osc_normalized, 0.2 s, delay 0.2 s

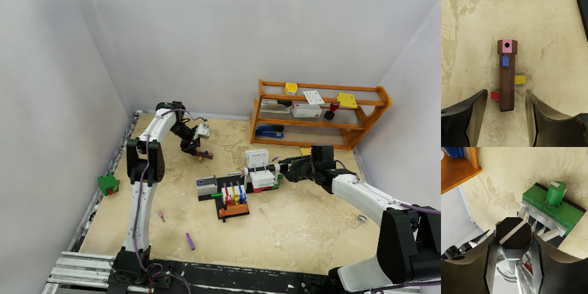R 397 -171 110, 64 26 -72, -70 -18 -69, 38. L 492 191 57, -3 -68 -73, -100 8 -4, 46. Camera -83 53 819, 62 4 -79, 8 -100 2

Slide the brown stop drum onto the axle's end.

[0.000, 0.000, 0.000, 0.000, 0.000, 0.000, 0.47, 0.017, -0.057, -0.044, 0.002, -0.027, 0.006, -0.03]
